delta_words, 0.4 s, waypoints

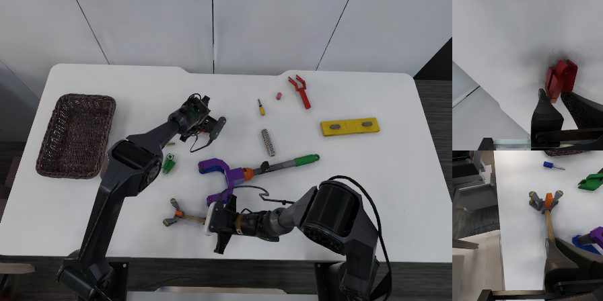R -29 879 162, -69 71 16, 24 1 97, 9. L -84 883 505, -8 92 37, -48 29 -83, 35. Camera 903, 2 91 41, 100 -3 0

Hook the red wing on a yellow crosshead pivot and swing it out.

R right 0 close 9 L right 2 up 2 away 4 tipaway 1 tipright 1 close 1
